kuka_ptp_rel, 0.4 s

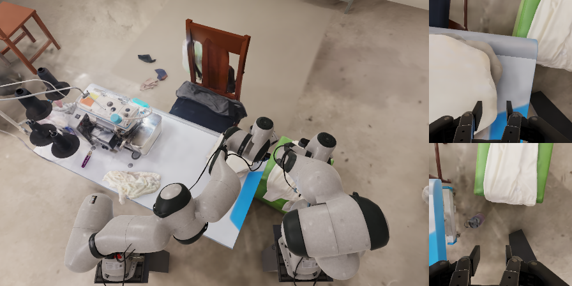R joints -37 -29 44 -173 40 146 -7, 291 -414 115, 1 3 -100, -42 -91 -3, 39. L joints 84 -70 -118 -74 -62 110 -14, 389 -223 64, 0 0 -100, -32 -95 0, 38. Camera -145 -40 1288, 46 1 -89, -1 -100 -2

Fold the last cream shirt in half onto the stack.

R: GRIP(38.0)
L: PTP_REL {A1 -1.22, A2 2.30, A3 2.45, A4 -1.00, A5 0.95, A6 -2.55, A7 0.17}
L: GRIP(38.4)
